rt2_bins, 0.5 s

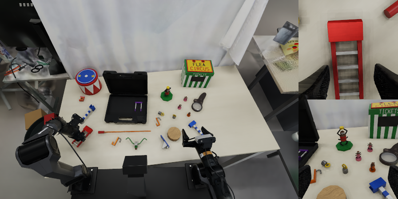R 178 -275 187, 95 15 -27, 12 -99 -10, 99. L 235 362 56, 13 -10 -99, -59 -81 1, 59. Camera -112 -33 950, 54 -3 -84, -5 -100 0

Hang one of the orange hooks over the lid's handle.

0 128 128 128 128 128 128 0 129 128 128 128 128 128 102
